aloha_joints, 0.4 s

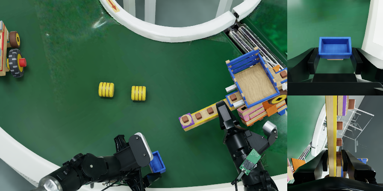R joints 23 102 -39 -6 -52 76, 428 -92 150, 88 47 -7, -10 34 94, 26. L joints -32 86 -40 -65 21 81, 271 51 67, 38 -60 -70, -83 -55 2, 52. Camera 10 22 1019, 42 9 -90, 20 -98 0
[-0.560, 1.495, -0.693, -1.139, 0.361, 1.410, 0.73, 0.406, 1.776, -0.689, -0.102, -0.902, 1.319, 0.37]

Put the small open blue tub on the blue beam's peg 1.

[-0.561, 1.495, -0.691, -1.137, 0.325, 1.401, 0.15, 0.406, 1.776, -0.689, -0.102, -0.902, 1.319, 0.00]
